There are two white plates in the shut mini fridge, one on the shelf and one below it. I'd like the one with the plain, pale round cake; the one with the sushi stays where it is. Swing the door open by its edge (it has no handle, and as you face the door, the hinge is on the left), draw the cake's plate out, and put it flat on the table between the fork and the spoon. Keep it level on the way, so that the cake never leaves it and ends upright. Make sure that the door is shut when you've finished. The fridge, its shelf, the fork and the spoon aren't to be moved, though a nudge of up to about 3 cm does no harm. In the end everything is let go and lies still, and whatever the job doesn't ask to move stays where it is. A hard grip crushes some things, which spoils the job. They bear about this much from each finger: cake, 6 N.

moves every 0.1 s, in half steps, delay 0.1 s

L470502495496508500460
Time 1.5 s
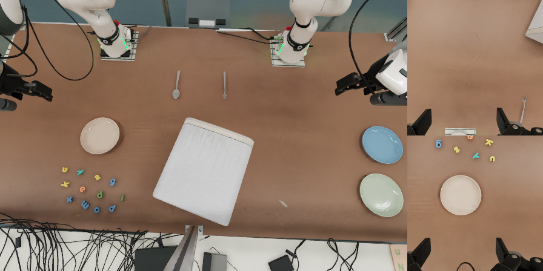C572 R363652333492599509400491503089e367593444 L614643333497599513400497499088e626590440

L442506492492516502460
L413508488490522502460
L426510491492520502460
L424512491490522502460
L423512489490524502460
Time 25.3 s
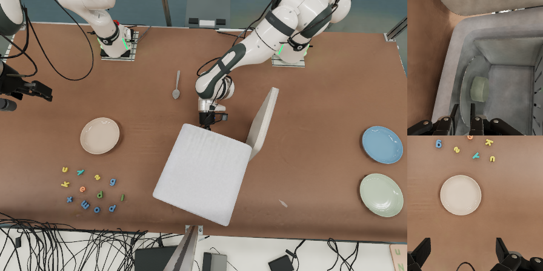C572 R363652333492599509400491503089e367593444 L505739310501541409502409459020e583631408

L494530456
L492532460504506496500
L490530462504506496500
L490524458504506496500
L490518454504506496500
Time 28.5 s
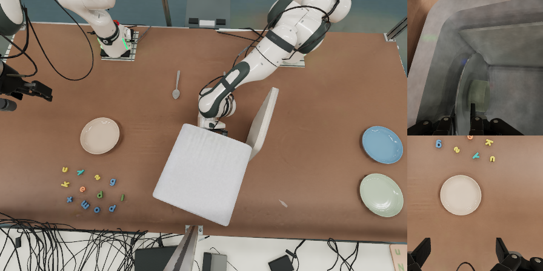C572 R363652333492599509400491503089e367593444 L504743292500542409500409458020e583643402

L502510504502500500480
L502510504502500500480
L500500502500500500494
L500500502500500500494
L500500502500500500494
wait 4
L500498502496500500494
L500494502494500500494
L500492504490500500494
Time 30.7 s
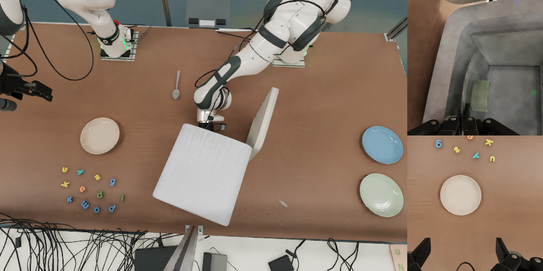C572 R363652333492599509400491503089e367593444 L505745304503534406499406466005e579639407

L542440602490504504495
L544438602490504504495
L546436602488504504495
L540436606488502504495
L533436611488502506495
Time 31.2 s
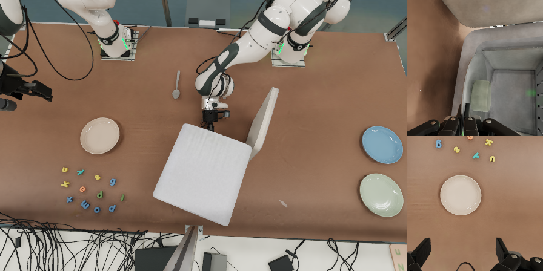C572 R363652333492599509400491503089e367593444 L510745320502534406497406466005e579630413

L524436607488502506495
L521436583490502506495
L517436569490500506495
L516436557490500506495
L514436553490498506495
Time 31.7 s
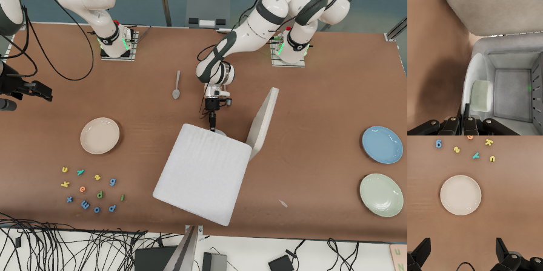C572 R363652333492599509400491503089e367593444 L512745334501534406496406466005e578624418

L512438550488500508495
L510438546488500508495
L510440540488500508495
L509440536488500508495
L509440534490500508495
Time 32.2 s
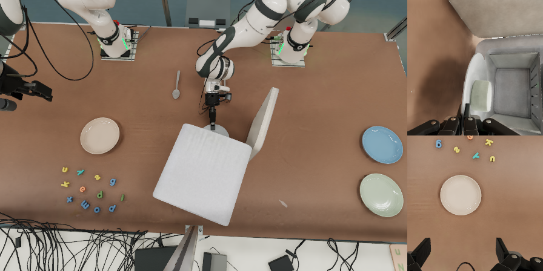C572 R363652333492599509400491503089e367593444 L511745340501534406497406466005e578623420

L511438534490498508495
L511438532490498506495
L511436526488500506495
L511438520488500506495
L511440516488500506495
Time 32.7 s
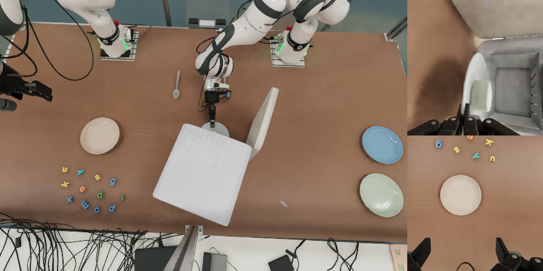C572 R363652333492599509400491503089e367593444 L511744343501534406497406466005e577622421

L511440514488500508495
L511440514488500508495
L511440514488500508495
L509446514490502506495
L506456512494502504495
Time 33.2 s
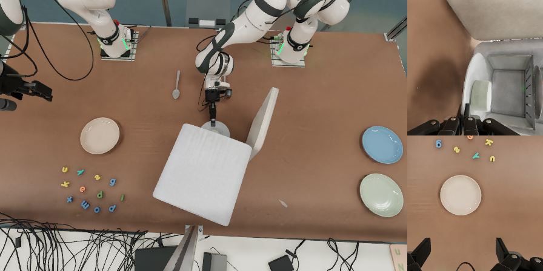C572 R363652333492599509400491503089e367593444 L512741344502531405499405469005e578620423

L504470506
L502486502
hold
L498508496
L496512496
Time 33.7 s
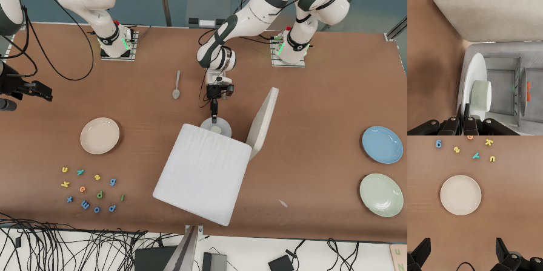C572 R363652333492599509400491503089e367593444 L513736345501530405500405470005e580616425

L496510494
L496510494
L496510494
L494510494
L494508494
L494504492
L494502492
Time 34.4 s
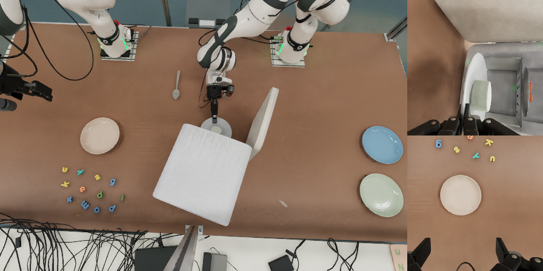C572 R363652333492599509400491503089e367593444 L513737345501530405500405470005e580617425

L494500494
L496500498
hold
hold
hold
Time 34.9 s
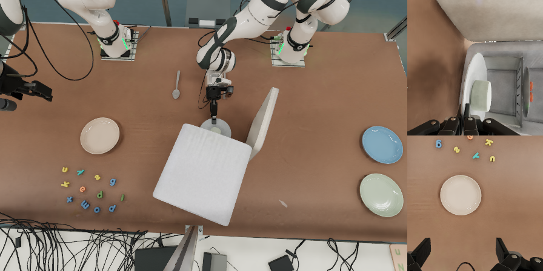C572 R363652333492599509400491503089e367593444 L512737345500530405500405470005e579618425

hold
L495502532
L488504561
L486504589500502500495
L495502580
L504500588
L508500590498496498495
L510500598
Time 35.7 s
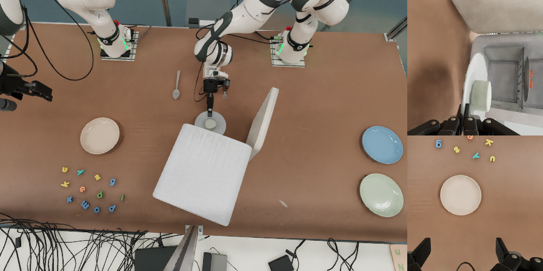C572 R363652333492599509400491503089e367593444 L507739358497530405499405470005e577618428

L511498580
L511498582500496498495
L511500584
L512500594
L513498578
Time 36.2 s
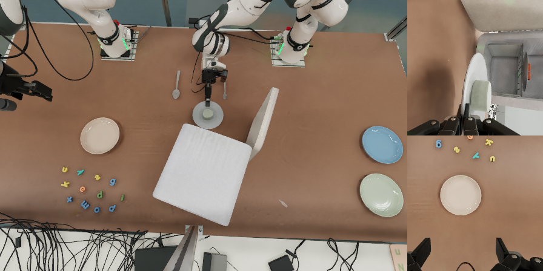C572 R363652333492599509400491503089e367593444 L505739373496530405499405470005e574618433

L511500582498496498495
L511502586
L512504594500496498495
L515502577
L513502580
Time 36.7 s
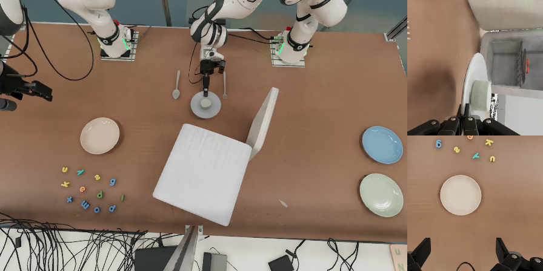C572 R363652333492599509400491503089e367593444 L502740388494530405499405470005e571618438

L513500582
L512502592500494498495
L513502576
L509502580
L507504582498496498495
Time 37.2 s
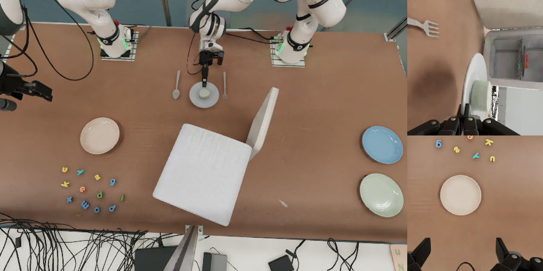C572 R363652333492599509400491503089e367593444 L500741402493530405498405470005e568619443

L504504590
L505504574498494498495
L505508578500494498495
L505512578502492498495
L505514576502492498495
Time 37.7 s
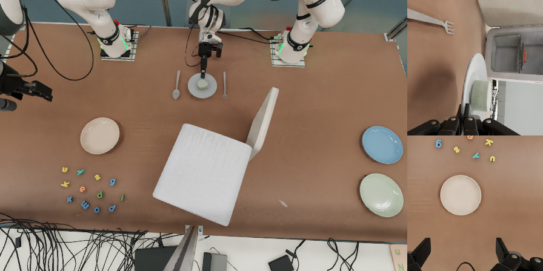C572 R363652333492599509400491503089e367593444 L498742417491530405498405470005e565622448

L507510566502492496495
L510520552504492496495
L514528537506492496495
L515530525506492496495
L517528519506492496495
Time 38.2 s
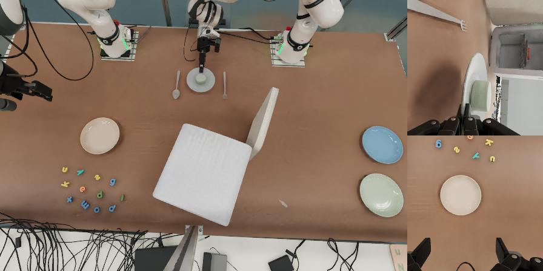C572 R363652333492599509400491503089e367593444 L496745426490532406498405468005e562625451

L517526515510492496495
L517526513514492495495
L517522513516492497495
L518522509520492497495
L518524507522492495495
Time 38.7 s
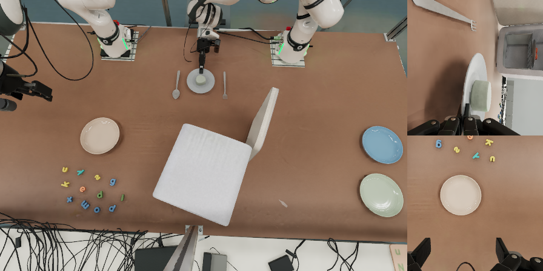C572 R363652333492599509400491503089e367593444 L496749427491536407498407464005e561626450

L520522505522492495495
L520520507518494495495
L520516509514496493495
L522514511510496494495
L522512511508498494495
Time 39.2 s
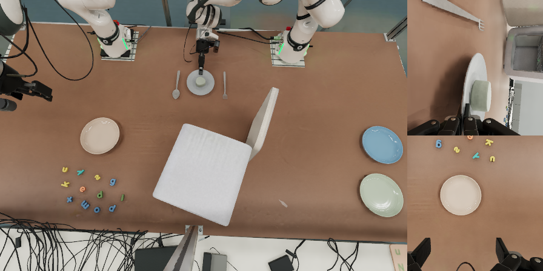C572 R363652333492599509400491503089e367593444 L496750426492542409499409458005e562625447

L522512511508498494495
L522512511508498494495
L522512511508498492495
L520510511506498494495
L518508507504500494495
L514506505
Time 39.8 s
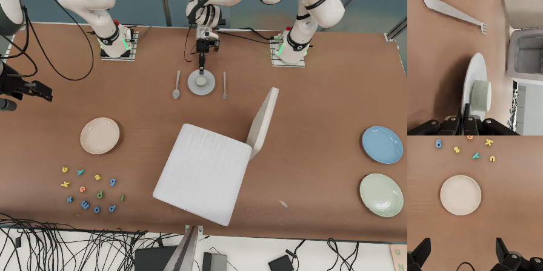C572 R363652333492599509400491503089e367593444 L497751427494545411498411455005e562625448

L512506504
L512504502
L510504502
L510504502
L508504500
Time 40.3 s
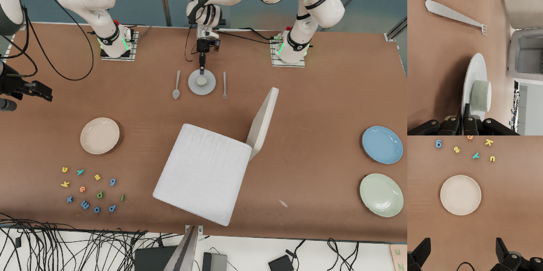C572 R363652333492599509400491503089e367593444 L497751428494545411497411455005e563624448

L508504500
L506504500
L506504500
L506504500
L506504500
L506504500
L506504500
L506504500
L506504500
L506504500
L506504500500500500516
L506504500500500500516
L506504498500500500516
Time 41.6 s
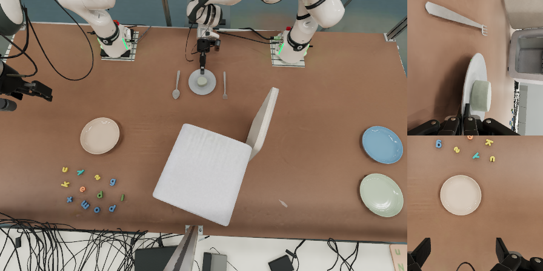C572 R363652333492599509400491503089e367593444 L498751427494545411497411455014e563624448

L504506500500500500507
L500506502
L500506500
L500506500
L500506500
L500506500
L500506500
L500506500
L500506500
L500506500
L501506514
L501506526
L504506540
L502506550
L501498564
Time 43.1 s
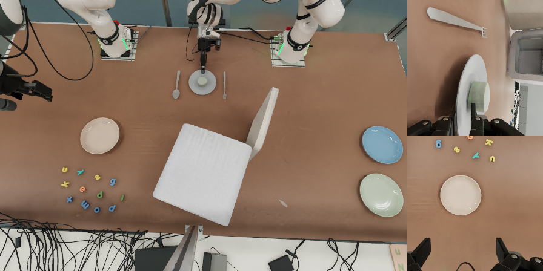C572 R363652333492599509400491503089e367593444 L499751430495545411496411455021e563624449

L501490572
L499452564506498502500
L494412550510498504500
L487366525514498503500
L484330505516500503500
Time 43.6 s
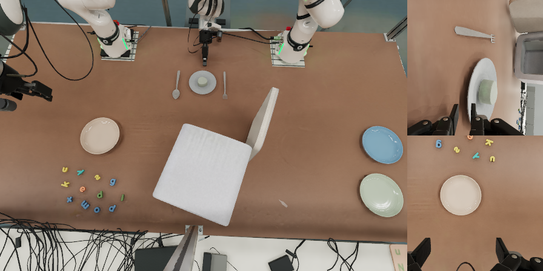C572 R363652333492599509400491503089e367593444 L501747443497552414495414449021e566620452

L484356489510502504500
L487394481504502506500
L493440482
L496474490
L492486496
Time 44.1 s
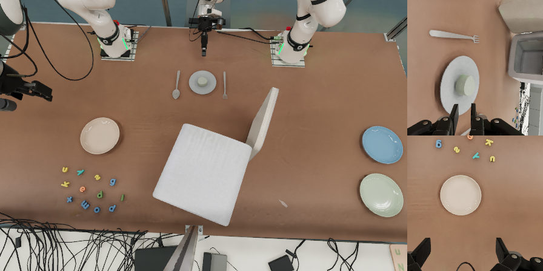C572 R363652333492599509400491503089e367593444 L501731443496556418495417444021e576608452

L486484497
L484482495
L484482495
L484484497
L488486496
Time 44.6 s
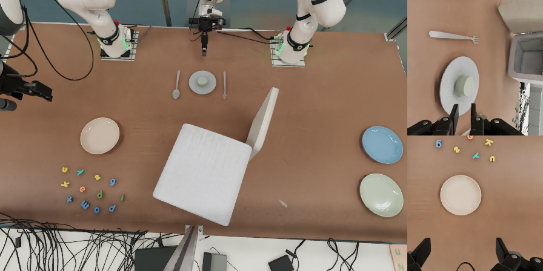C572 R363652333492599509400491503089e367593444 L500730442496556418497417444021e577607452

L494492498
L498496500
hold
hold
L521478473500488506479
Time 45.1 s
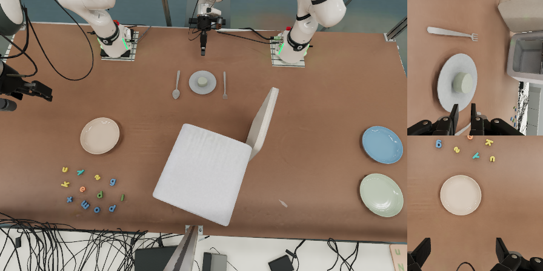C572 R363652333492599509400491503089e367593444 L499729442495556418497417444021e578606452

L538454450501472514479
L555434430503460522479
L567422421505452528494
L573418421505450532500
L575422425505450534500
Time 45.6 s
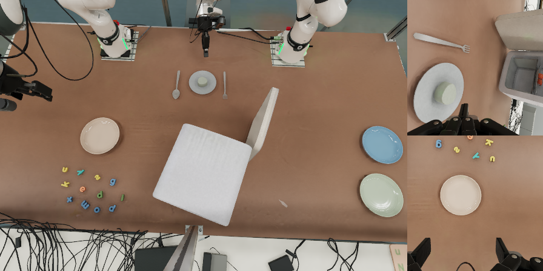C572 R363652333492599509400491503089e367593444 L506719430508558419517419444000e586601452

L575426427505452534500
L573428429505452534500
L571430429505452534500
L569430429505450534500
L567430427505450536500
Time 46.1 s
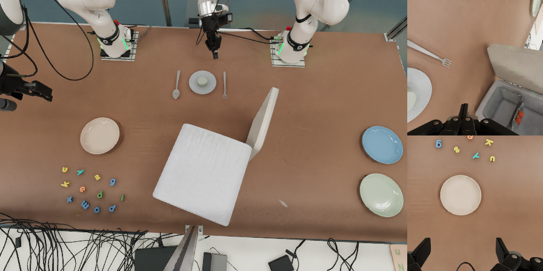C572 R363652333492599509400491503089e367593444 L518704416523563426545426451000e601592457

L565430427503450536500
L565430427503450536500
L563432427503450536500
L561432429503450536500
L561432429505450536500
